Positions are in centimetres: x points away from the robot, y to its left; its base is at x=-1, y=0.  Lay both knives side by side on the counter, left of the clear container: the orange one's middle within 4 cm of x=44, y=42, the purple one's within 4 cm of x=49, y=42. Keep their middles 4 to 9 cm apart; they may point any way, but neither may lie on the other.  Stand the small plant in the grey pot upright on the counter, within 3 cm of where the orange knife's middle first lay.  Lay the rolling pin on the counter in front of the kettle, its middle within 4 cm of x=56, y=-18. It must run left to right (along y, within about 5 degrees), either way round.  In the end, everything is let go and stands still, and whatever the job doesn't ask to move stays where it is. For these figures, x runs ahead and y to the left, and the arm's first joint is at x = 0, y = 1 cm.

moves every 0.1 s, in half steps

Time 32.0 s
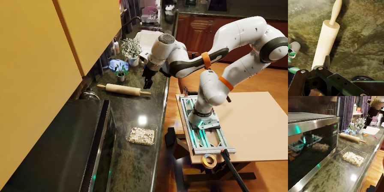C547 R499661425472593522509525404089e636583410

R510506526498504500460
R521512550498510498460
R539520593494520498460
R554526629492528498464
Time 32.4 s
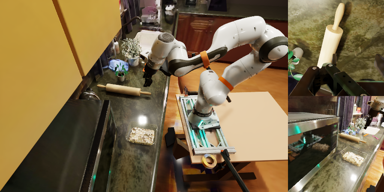C547 R501664432474594520503522403062e636583410

R566528655490536496474
R574528663490542496483
R576528665488546496493
R576530663488550494500
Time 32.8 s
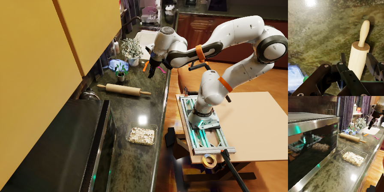C547 R511668455480596518481514403040e636583408

R574534663486554492500
R570536663486556490500
R566534667484560488500
R562532669484562488500
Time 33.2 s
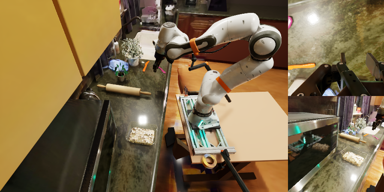C547 R522674478487598514455507411040e630581408

R562532669482562486500
R560534669482562486500
R560534667480560488500
R558534667480556488500
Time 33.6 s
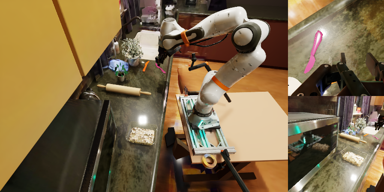C547 R532679502494599508430501428040e616577414

R556534661482550488500
R554532655484542490500
R544526629488530490500
R534520608490520492500
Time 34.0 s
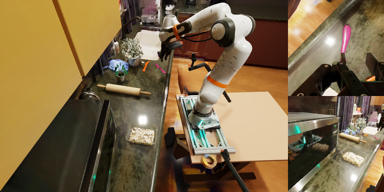C547 R541684523498600502416499445040e600576424

R519510568494510494500
R507504538496504496500
R502498516
R502494506
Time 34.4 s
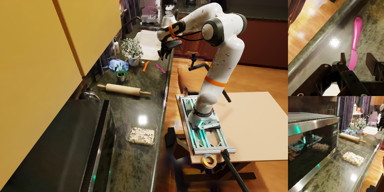C547 R542686529501600502415502448040e593577428

R502490502
R502490500
R502492502
R502496502
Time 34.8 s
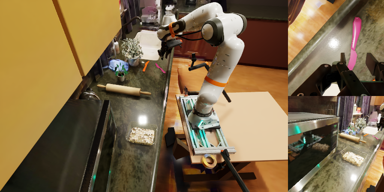C547 R542685530500600501415500448040e593577428

hold
hold
hold
hold
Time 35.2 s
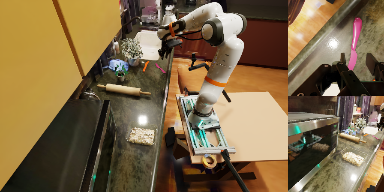C547 R543685530500600500415500448040e593577428

hold
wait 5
R494530498
R488558498500504500500
R480600496500506500500
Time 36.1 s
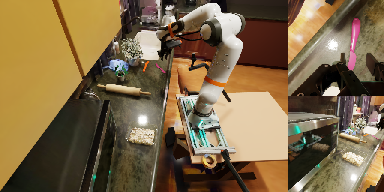C547 R542688529500600499414499449040e590577429

R474630498502510500500
R478628502504508500500
R484612504504506498500
R492588508
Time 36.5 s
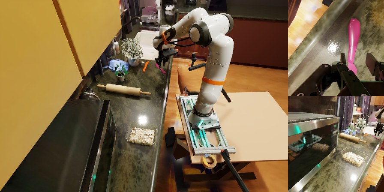C547 R538706528501600497412499452040e580580434

R496568508
R500542508506500502500
R502520506506498504500
R500506506506498504500
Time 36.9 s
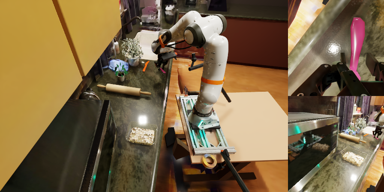C547 R538712528502600497412500453040e575583437

R500502504506500504500
R500502502506500504500
R500502502506500504500
hold
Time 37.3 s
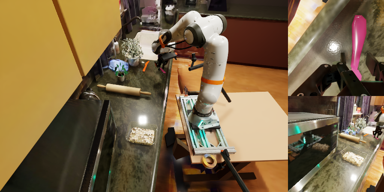C547 R538712529501600499412500453041e576583437

R500500496
R502500494
R502500494
R502500494
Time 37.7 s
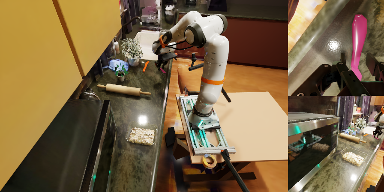C547 R538712530500600500412500453041e576582437

R502500494
R502500494
R500500494
R500500496
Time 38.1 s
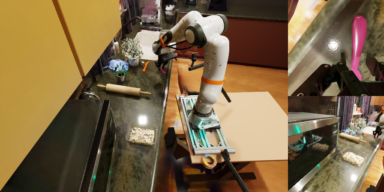C547 R538712529499600500412500453041e576582436

hold
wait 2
R500500498498500498460
R500500498498500498460
R500502498498500498463
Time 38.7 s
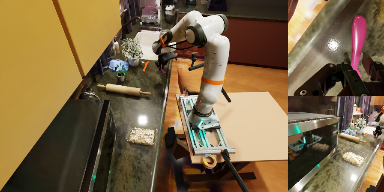C547 R538712529499600500412499453024e577582436

R500502498498500498472
R500482498498500498482
R500462498498500498484
R500432498498500498484
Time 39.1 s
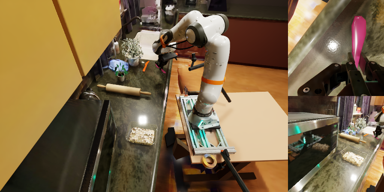C547 R538711528499600499412499452016e578581435

R500402502500500498484
R500392506
R502396508
R506426508
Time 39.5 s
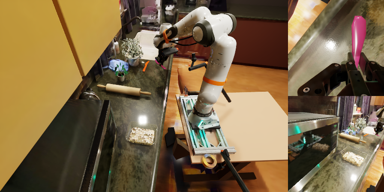C547 R537699528498600499413497451016e584579432

R508454510502504496490
R508476510502504494490
R508486512502504492490
R508488512502504492490
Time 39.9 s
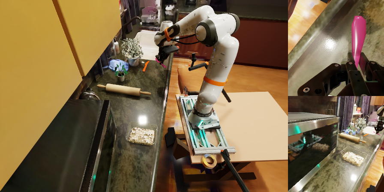C547 R537696527497600499413497451016e587578431

R506488512502504494490
R504488512502504494490
R502490510
R500494508
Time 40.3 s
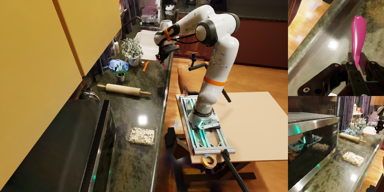C547 R538694528500600500412500452016e587578431

R500500504
hold
R500504502
R500504502
hold
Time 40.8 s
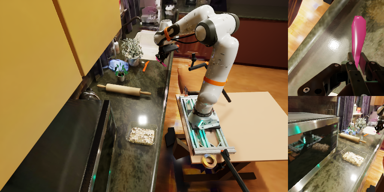C547 R538694529500600500412500453016e586578431

hold
hold
hold
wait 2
R494492472
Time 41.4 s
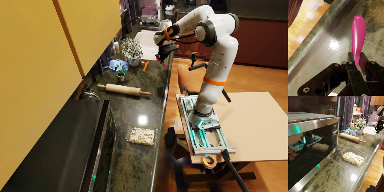C547 R538694529501600500412501453016e587578431

R487482446
R475470398500504502490
R468458356500506504490
R463452325500506506490
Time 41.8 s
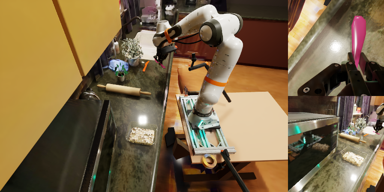C547 R534692518504600500411503454016e592577427

R465448306500506508490
R469452300500506510490
R473458300500508508490
R475468304500508508490
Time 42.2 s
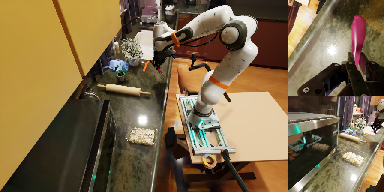C547 R526685491502600499409502458016e607575417

R475474308500510506490
R477482310502510504490
R475486312502510504490
R475490312500512504490
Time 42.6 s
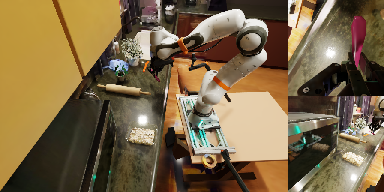C547 R520682465502600501408503462016e618577410

R473494310498512506490
R473498312496514506490
R473500314496514504490
R473504316496514504490
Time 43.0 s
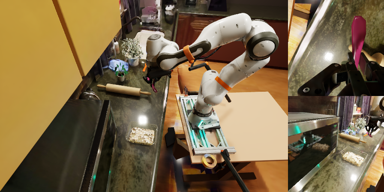C547 R513681437501600502406502467016e623578407

R473506318496514504490
R473508320496514502490
R469510322496514502490
R463510325496514502490
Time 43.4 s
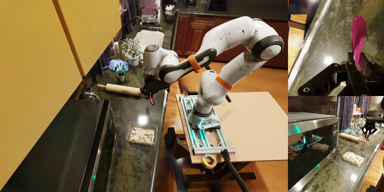C547 R509682410501600502404501472016e623578405

R455510325494516502490
R449512325494516502490
R443514323494514502490
R441516321492514500490
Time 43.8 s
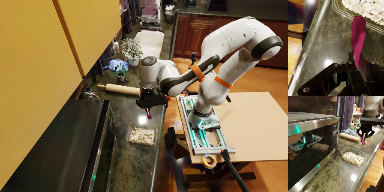C547 R504682385500600503402500478016e616577404

R441516317492514500490
R441516315492514500490
R441516313492514500490
R439516315492512498490
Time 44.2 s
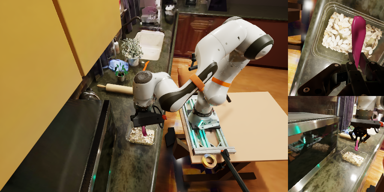C547 R498682358499600502401500484016e602576401

R437516317494510498490
R437518319494510498490
R437518317494510498490
R441526315494510498490
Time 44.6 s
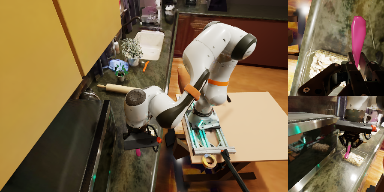C547 R491683332498600502401498488016e583578399

R443534315496508496490
R456562333496506494490
R464586349496504492490
R476608386496504492490
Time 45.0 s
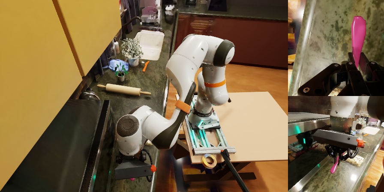C547 R485691309498600501401498490016e564586393

R483616416498502494490
R485598446
R487576460
R490554472
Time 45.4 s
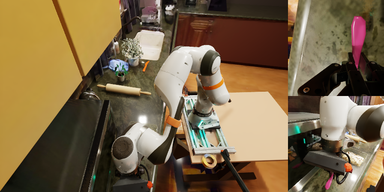C547 R484707303501600502400501491016e553595388

R492540480494502502490
R494524484494502502490
R494512486494500504490
R496504486494500504490
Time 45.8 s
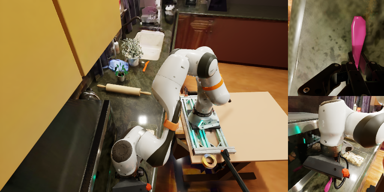C547 R484711302502600502400502491016e551597387

R496500486494500504490
R498500486
R498500488
R500500490
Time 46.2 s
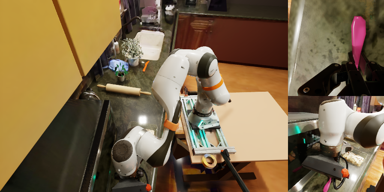C547 R483711300500600500400500491016e551597387

R502502496
hold
R504502502
R504502504
